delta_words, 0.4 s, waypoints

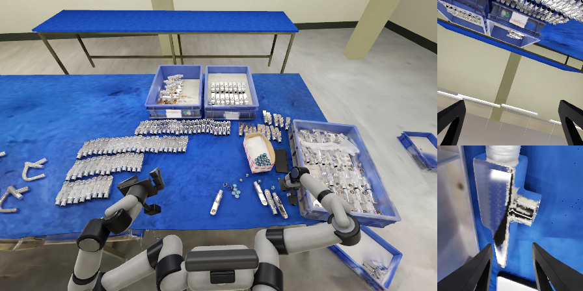R 424 977 493, 32 92 21, -95 33 2, 39. L -249 585 341, -4 38 93, -93 32 -17, 89. Camera 1013, 1 77 63, 100 -2 0

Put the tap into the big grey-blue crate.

R right 8 down 18 away 5 tipright 1 open 2
